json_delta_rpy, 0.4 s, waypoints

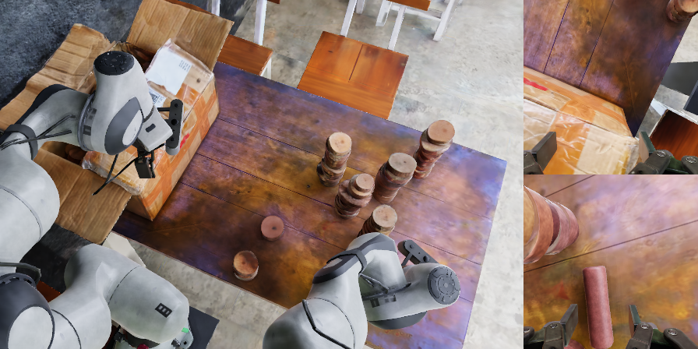R 310 -174 60, 19 19 -96, -24 -94 -24, 57. L 307 432 264, -1 0 -100, -92 -40 1, 88. Camera -108 -40 1269, 43 19 -88, 41 -91 0

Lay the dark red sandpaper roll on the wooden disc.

{"right": {"position": {"x": 4.9, "y": 7.7, "z": 1.8}, "rotation": {"roll": 1.1, "pitch": -0.5, "yaw": -0.4}, "grip": 0.66}, "left": {"position": {"x": 0.0, "y": -0.2, "z": 0.0}, "rotation": {"roll": 0.0, "pitch": 0.4, "yaw": -0.3}, "grip": 0.99}}
